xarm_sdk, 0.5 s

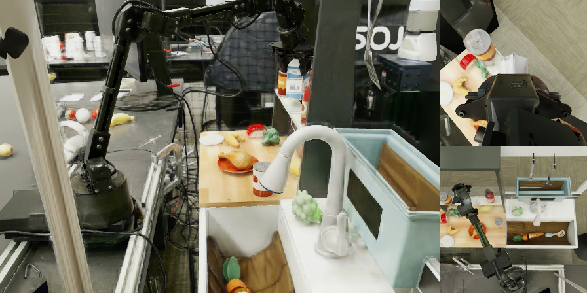R 386 228 366, 28 32 -90, 75 -67 0, 38. Camera 196 -604 549, 3 92 -40, 100 -4 -2
arm.set_servo_cartesian([385.8, 227.8, 365.7, 179.9, -25.2, 48.3])
arm.set_gripper_position(649)

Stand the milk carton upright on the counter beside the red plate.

arm.set_servo_cartesian([375.0, 226.6, 365.6, 180.0, -25.7, 50.3])
arm.set_gripper_position(584)
